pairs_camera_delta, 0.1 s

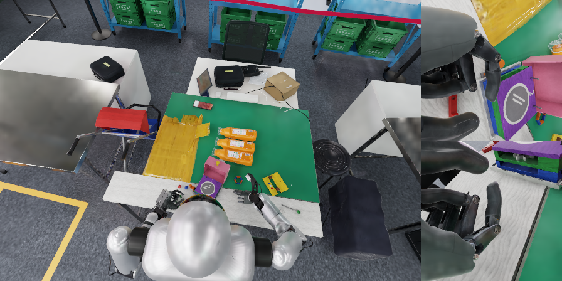R 148 320 1317, -96 -9 28, 26 16 95, 13, tips 21 110 108, 9 123 135, -4 97 79, -24 102 82, -45 98 76. L -164 331 1236, 98 -9 20, 16 92 -36, 18, tips 4 -108 113, -4 -126 140, -11 -95 78, -31 -98 78, -52 -94 71. Camera 1341, 3 -54 -84

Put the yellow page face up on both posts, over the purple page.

R: position x=+47 y=-4 z=+5 rotation rx=+7.6 ry=+4.5 rz=-15.2 grip=+9 thumb thumb_x=-1 thumb_y=-1 thumb_z=+2 index index_x=+0 index_y=+1 index_z=+1 ring ring_x=+0 ring_y=+0 ring_z=+0 | L: position x=+0 y=+0 z=+0 rotation rx=+0.0 ry=-0.1 rz=+0.0 grip=+2 thumb thumb_x=+0 thumb_y=+0 thumb_z=-1 index index_x=+0 index_y=+0 index_z=+0
